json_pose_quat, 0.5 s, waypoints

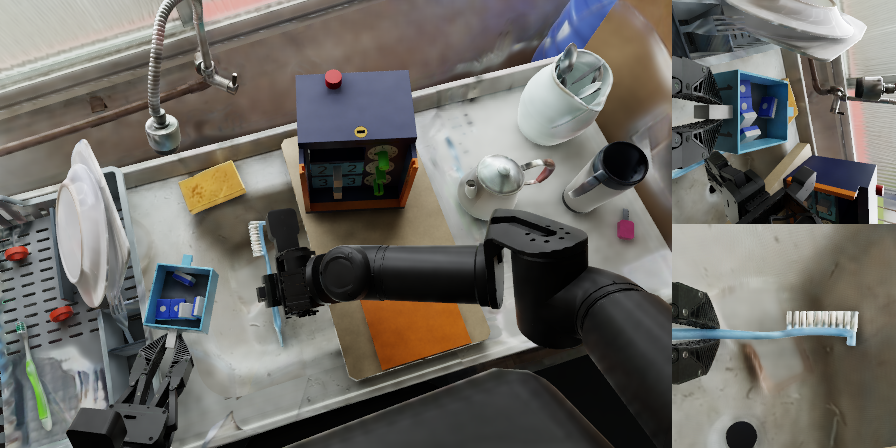R 387 71 -75, 23 24 -94, -5 -97 -26, 8. L 309 219 124, 82 -33 -47, -38 -93 0, 14. Camera 151 12 874, 33 -10 -94, -29 -96 0
{"right": {"position": [0.387, 0.071, -0.075], "rotation": [0.125, -0.985, 0.039, -0.111], "gripper": 0.008}, "left": {"position": [0.309, 0.219, 0.124], "rotation": [0.099, 0.841, -0.166, 0.506], "gripper": 0.014}}

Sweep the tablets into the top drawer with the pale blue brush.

{"right": {"position": [0.388, 0.070, -0.072], "rotation": [0.122, -0.985, 0.039, -0.112], "gripper": 0.026}, "left": {"gripper": 0.000}}
